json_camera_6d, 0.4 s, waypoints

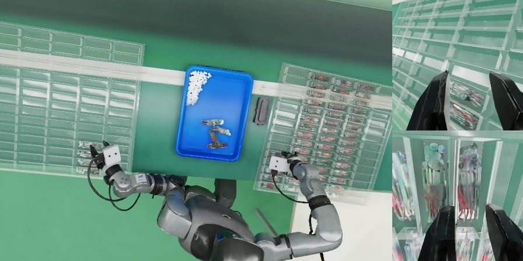R 333 102 1040, -17 -23 96, 14 -97 -21, 28. L -328 50 893, -59 -71 38, 76 -32 57, 37. Camera 991, 11 17 -98
{"right": {"position": [0.333, 0.102, 1.040], "rotation": [-0.974, -0.101, -0.202, 0.143, -0.968, -0.206], "gripper": 0.028}, "left": {"position": [-0.328, 0.050, 0.893], "rotation": [0.283, -0.626, -0.727, 0.758, -0.319, 0.569], "gripper": 0.037}}

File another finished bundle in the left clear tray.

{"right": {"position": [0.337, 0.106, 1.011], "rotation": [-0.974, -0.103, -0.202, 0.144, -0.968, -0.204], "gripper": 0.026}, "left": {"position": [-0.243, 0.031, 0.864], "rotation": [0.835, -0.379, -0.399, 0.531, 0.366, 0.764], "gripper": 0.038}}
